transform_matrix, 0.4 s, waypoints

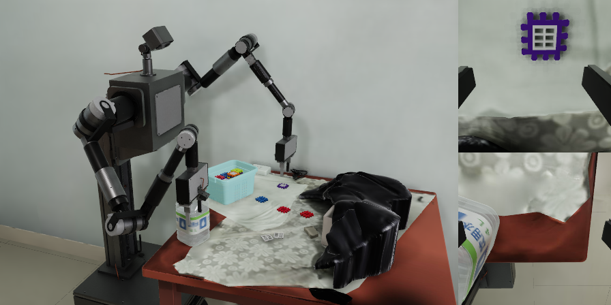R 393 -421 179, 1 1 -100, -1 -100 -1, 82. L 543 272 88, -1 0 -100, 16 99 0, 65. Camera 955 -1611 881, -32 88 -34, 94 34 0
right matrix: 1.000 -0.014 0.009 0.393 -0.014 -1.000 0.013 -0.421 0.009 -0.013 -1.000 0.179; gripper: 0.082
left matrix: -0.988 0.157 -0.009 0.543 0.157 0.988 0.004 0.272 0.010 0.003 -1.000 0.088; gripper: 0.065

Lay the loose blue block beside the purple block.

right matrix: 1.000 -0.016 0.009 0.393 -0.016 -1.000 0.012 -0.421 0.009 -0.012 -1.000 0.179
left matrix: -0.984 0.177 -0.016 0.544 0.177 0.984 0.006 0.263 0.017 0.003 -1.000 0.093
